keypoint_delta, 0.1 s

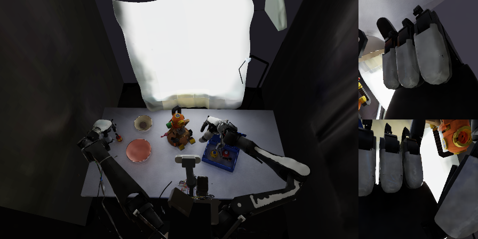R 109 1008 531, -84 53 -5, -15 -32 -94, 61, tips 31 117 77, 34 31 83, 22 77 10, 38 76 -3, 52 74 -17. L -432 1146 606, 64 77 1, 0 -1 100, 53, tips 31 -108 76, 32 -28 79, 21 -71 12, 36 -70 -1, 51 -70 -13. Camera 1200, -1 85 53, 100 2 0

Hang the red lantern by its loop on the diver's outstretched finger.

R500500500501502505499498495t500500500i500500500 L511514498501500497501500506t500500500i500500500
